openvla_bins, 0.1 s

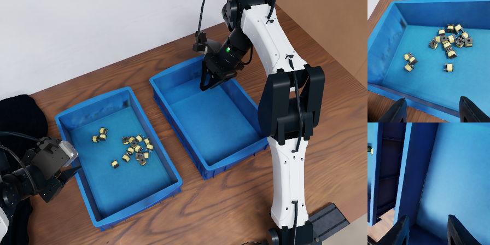R 64 -100 832, -46 60 65, 66 -25 71, 30. L -264 91 721, 41 -23 88, 69 71 -14, 46. Camera 834, 0 -53 -85

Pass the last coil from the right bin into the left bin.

128 128 128 128 128 128 83 128 128 128 127 127 128 127
